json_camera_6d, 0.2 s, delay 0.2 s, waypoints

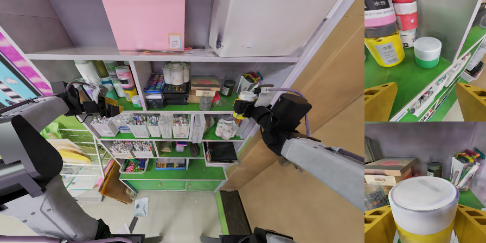R 291 -93 469, -6 -63 78, 100 -4 5, 65. L -336 -86 532, 65 -22 73, 73 45 -52, 75. Camera 610, 1 -74 -67
{"right": {"position": [0.291, -0.093, 0.469], "rotation": [0.003, -0.778, -0.628, 0.998, -0.035, 0.048], "gripper": 0.065}, "left": {"position": [-0.336, -0.086, 0.532], "rotation": [0.214, -0.868, -0.449, 0.728, 0.448, -0.520], "gripper": 0.075}}

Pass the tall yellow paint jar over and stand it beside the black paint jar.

{"right": {"position": [0.307, -0.112, 0.469], "rotation": [0.015, -0.758, -0.652, 0.999, 0.032, -0.013], "gripper": 0.052}, "left": {"position": [-0.335, -0.091, 0.536], "rotation": [0.212, -0.860, -0.464, 0.712, 0.461, -0.529], "gripper": 0.073}}
